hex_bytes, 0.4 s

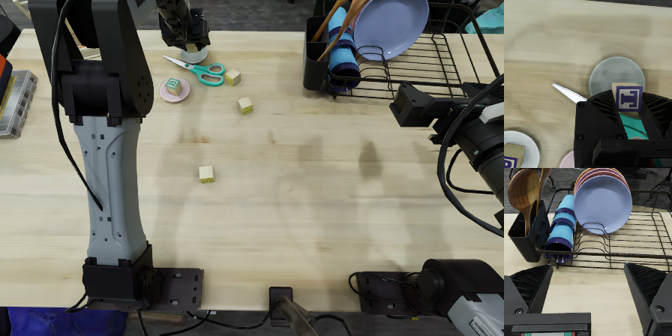R 304 305 284, 0 25 97, 100 0 0, 92. L -165 478 587, -1 89 46, 100 -1 4, 29. Camera 526, 0 91 41, 100 0 0

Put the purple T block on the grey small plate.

80080080080080080001A7D47E08F0800800800C43
